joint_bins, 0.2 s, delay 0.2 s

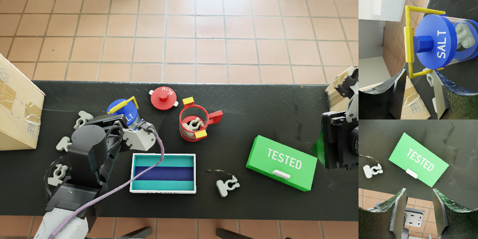R joints -16 67 76 -71 -14 -24, 234 -269 237, 51 11 -85, 20 -98 0, 40. L joints -9 60 24 7 -3 66, 329 219 130, 87 -8 -48, -48 -33 -82, 40. Camera 102 30 702, 38 1 -93, 1 -100 0

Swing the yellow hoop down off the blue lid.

128 128 128 128 128 128 117 127 128 129 127 127 129 117
